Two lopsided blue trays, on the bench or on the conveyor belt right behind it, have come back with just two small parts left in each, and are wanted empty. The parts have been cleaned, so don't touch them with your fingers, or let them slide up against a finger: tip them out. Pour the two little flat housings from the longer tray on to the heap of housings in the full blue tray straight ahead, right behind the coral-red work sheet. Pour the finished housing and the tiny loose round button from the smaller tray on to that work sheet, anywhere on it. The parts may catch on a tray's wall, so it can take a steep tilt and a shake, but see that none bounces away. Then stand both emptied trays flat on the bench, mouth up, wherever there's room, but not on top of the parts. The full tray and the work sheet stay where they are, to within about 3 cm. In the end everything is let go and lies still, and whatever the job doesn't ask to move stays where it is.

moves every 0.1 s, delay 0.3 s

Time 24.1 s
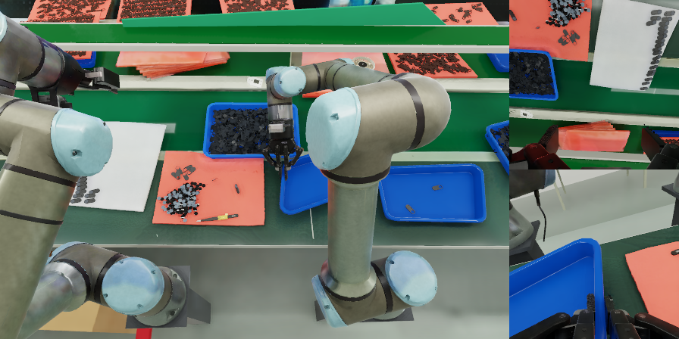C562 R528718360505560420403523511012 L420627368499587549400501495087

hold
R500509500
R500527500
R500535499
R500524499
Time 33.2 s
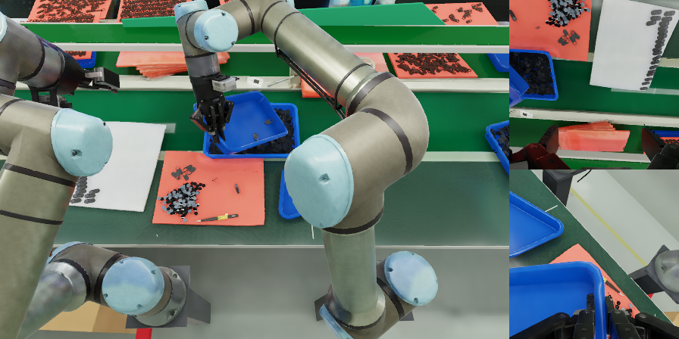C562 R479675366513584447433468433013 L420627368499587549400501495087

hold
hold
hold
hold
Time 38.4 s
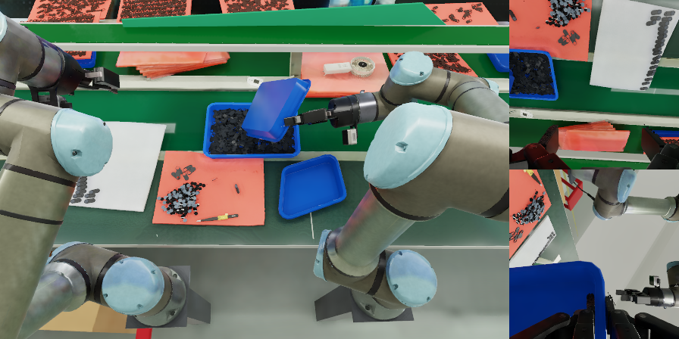C562 R524660371402503483507417445013 L420627368499587549400501495087

R501510494502504507490
R501510494502503507490
R500511494503503506490
R500513493504504508490
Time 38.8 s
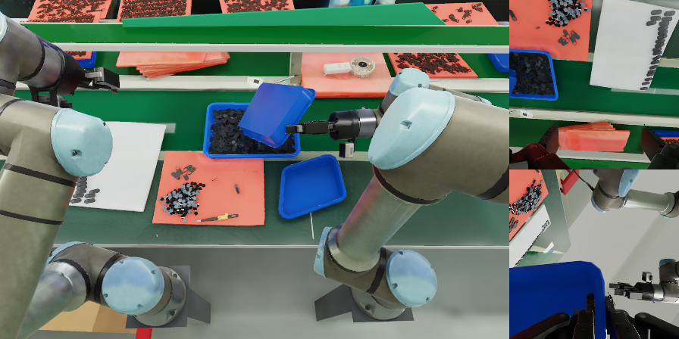C562 R525664369401494487513420441013 L420627368499587549400501495087

R500511494503503506490
R500509495502503506490
R500496496499501495490
R500484498496501486490
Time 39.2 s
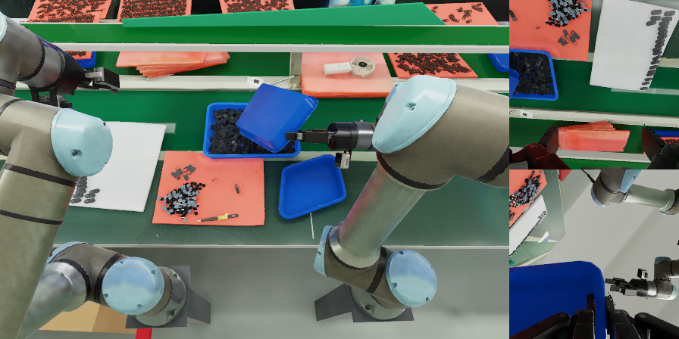C562 R525669366402484491518424438012 L420627368499587549400501495087

R500474500494500478490
R500475500494500479490
R500476499494500479490
R500476499494500479490
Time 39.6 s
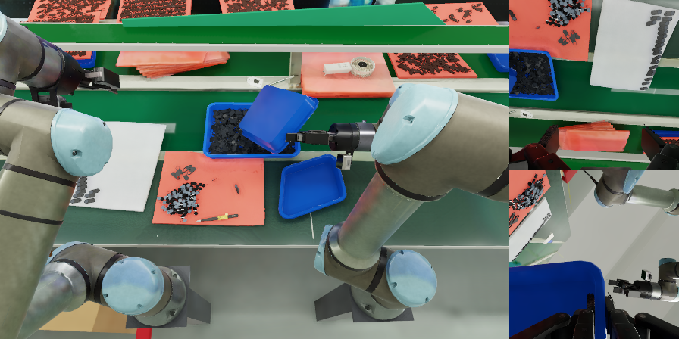C562 R525667365401492493510422439012 L420627368499587549400501495087

R500477499494500478490
R501477499494500478490
R501479499494500478490
R500479499494500479490
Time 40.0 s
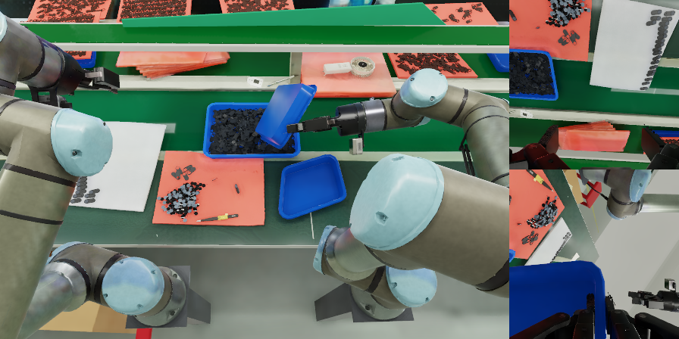C562 R525658365402518493489418444012 L420627368499587549400501495087

R500480499494500479490
R501480499495500479490
R501480499495500478490
R501481500494500478490
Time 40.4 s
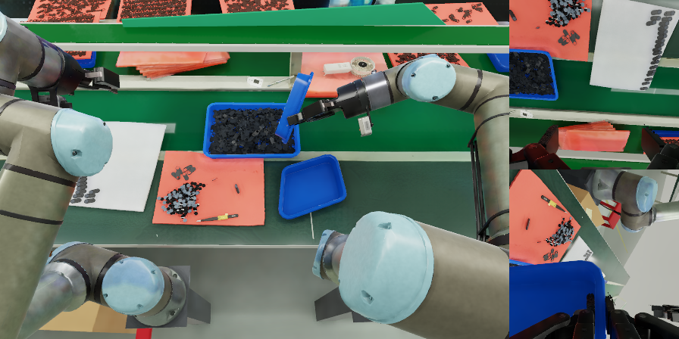C562 R526650365411544490466420450012 L420627368499587549400501495087

R501482499494500478490
R502483500494500479490
R502483499494500479490
R501484500494500479490
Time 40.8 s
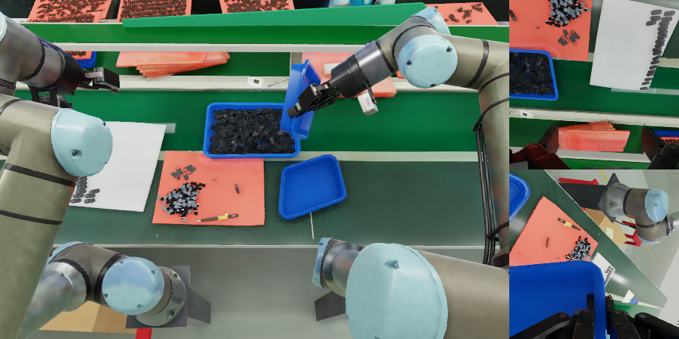C562 R526643365426566487446429455012 L420627368499587549400501495087

R501485499494500479490
R501485500494500479490
R502490500496500486490
R501496500499500494490
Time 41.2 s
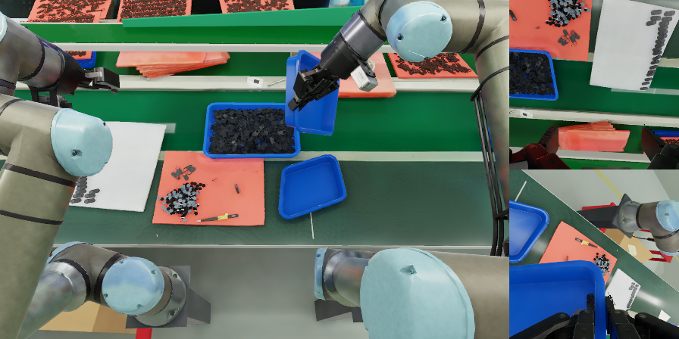C562 R526637365446582482429443459012 L420627368499587549400501495087

hold
hold
hold
hold
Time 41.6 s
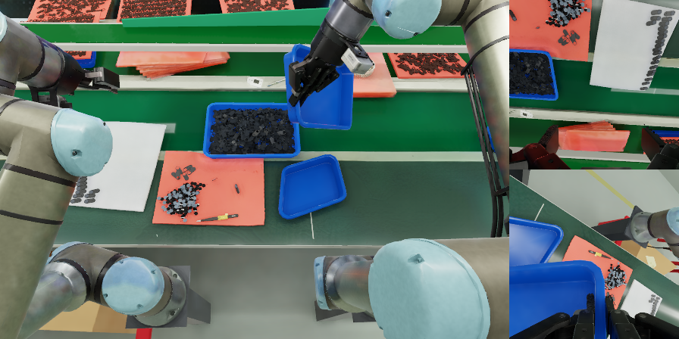C562 R527634365459589479421454461012 L420627368499587549400501495087

R506509503499501498490
R523533511495504492490
R549568520489509485490
R574601522483513478490
R593622513480515473490
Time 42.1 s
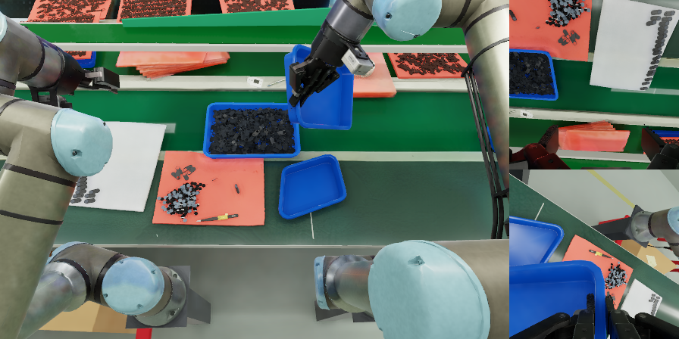C562 R528636365460589479420454461012 L420627368499587549400501495087

R564583504486509481490
R570584492485509480490
R578590479483510477490
R569581479485509480490
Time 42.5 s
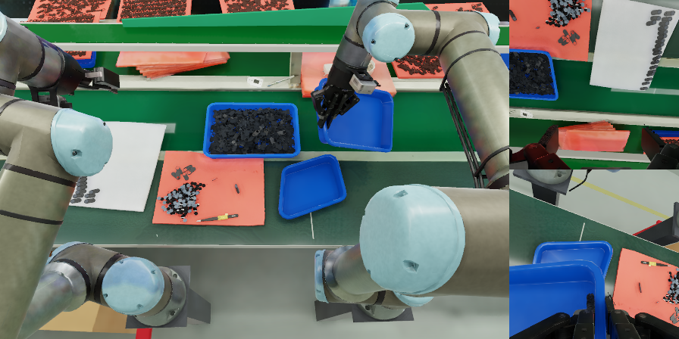C562 R549666372478592468407470479012 L420627368499587549400501495087

R563570470486507480490
R562565462486506480490
R575578445482508475490
R555555452487505481490
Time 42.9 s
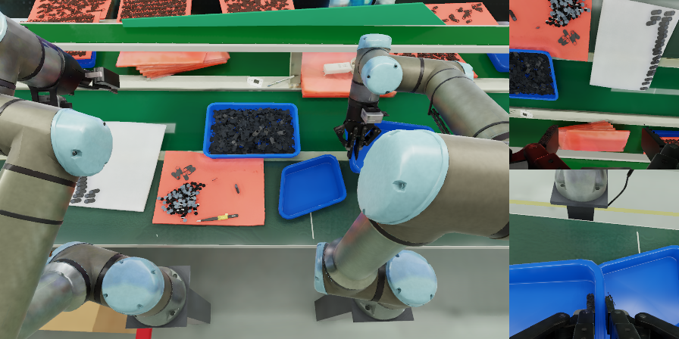C562 R577699367499588452400496494012 L420627368499587549400501495087

R533532467491503488490
R515514485496501495490
R504503496
hold
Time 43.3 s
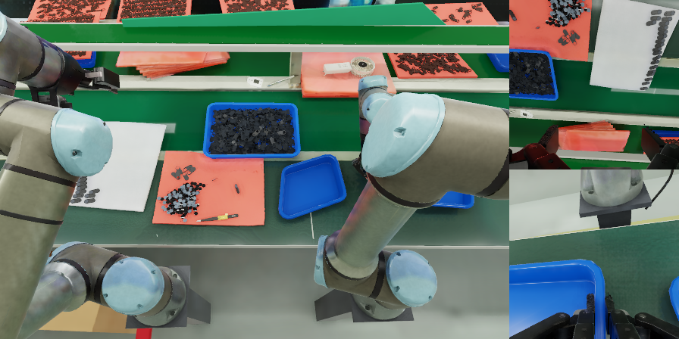C562 R600721352517576437402521500012 L420627368499587549400501495087

hold
hold
R500504500
R500512500
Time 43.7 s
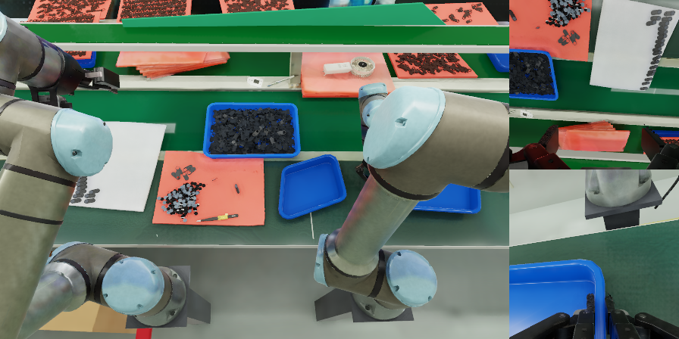C562 R602723350518574436403524500012 L420627368499587549400501495087

R500516500
R500511499
R500504500
hold
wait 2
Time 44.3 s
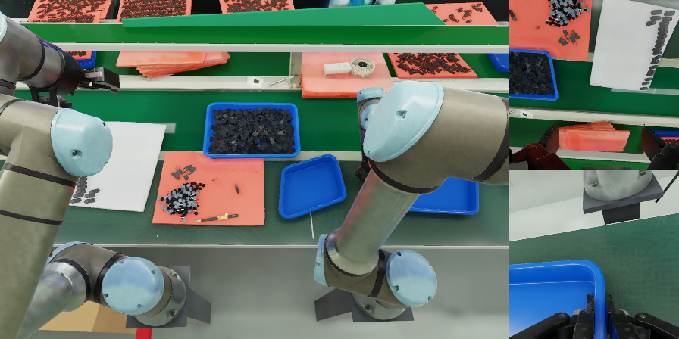C562 R602727350518575436403524500013 L420627368499587549400501495087

hold
R500500500500500500522
R500500500500500500522
R500499500500500500522
R499499500500500500512
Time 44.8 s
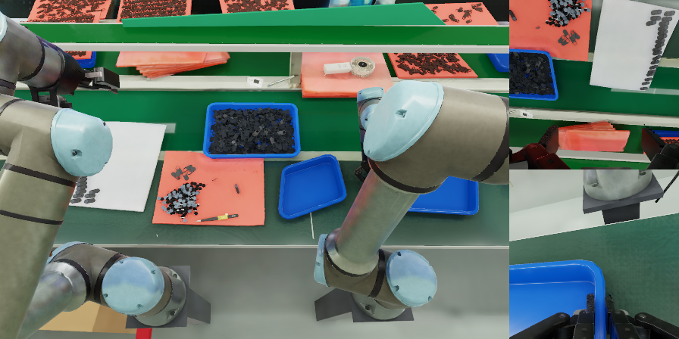C562 R602727350518574436403524500012 L420627368499587549400501495087

R498494500
R497489500
R494475501
R491466501
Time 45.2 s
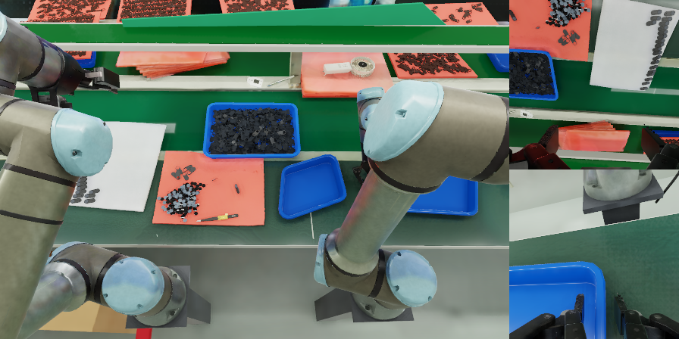C562 R602727350518574436403524500034 L420627368499587549400501495087

R492451501500500500540
R495445500500500500540
R499449500500500500540
R499459500500500500540
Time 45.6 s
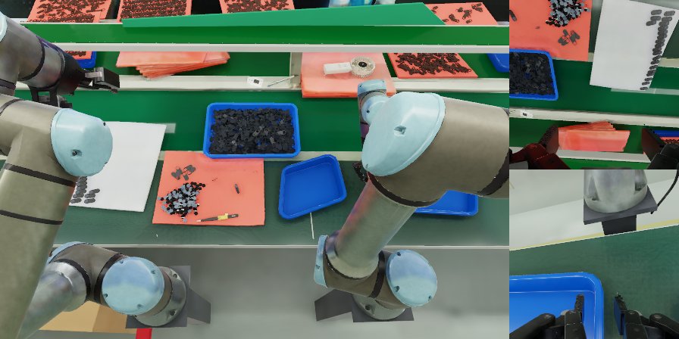C562 R600718350518574436403524500035 L420627368499587549400501495087

R500475500500500500527
R500484501501500500515
R500495500
R500497500
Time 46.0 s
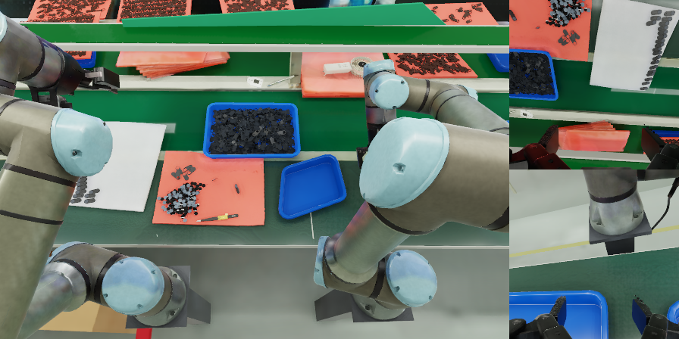C562 R599703350518574435403524500072 L420627368499587549400501495087

hold
hold
hold
hold
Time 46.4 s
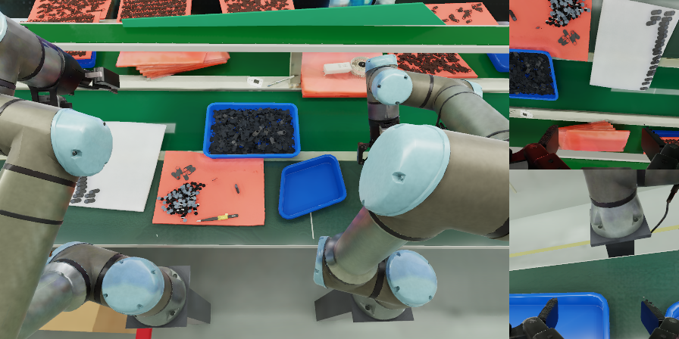C562 R599699350518575436403524500087 L420627368499587549400501495087

hold
hold
hold
hold
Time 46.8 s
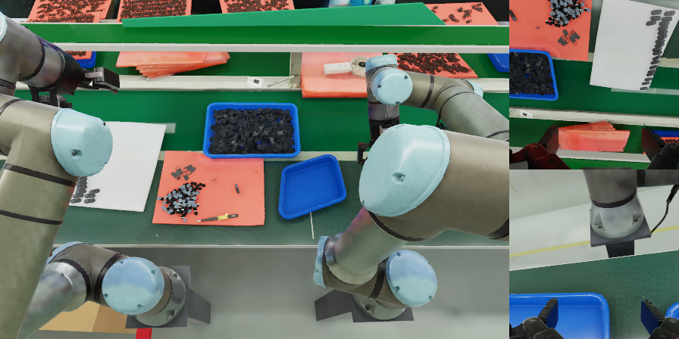C562 R599699350518575436403524500087 L420627368499587549400501495087

hold
hold
hold
hold
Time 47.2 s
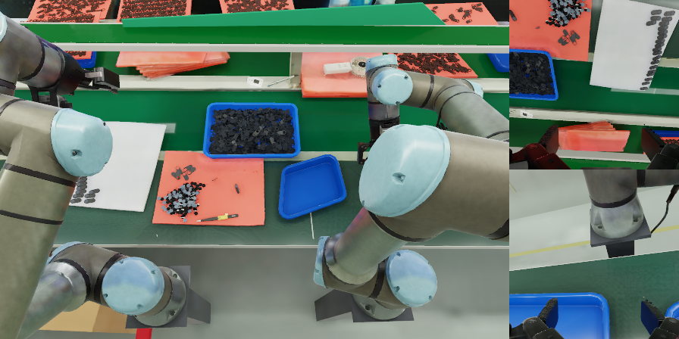C562 R599699350518575436403524500087 L420627368499587549400501495087

done
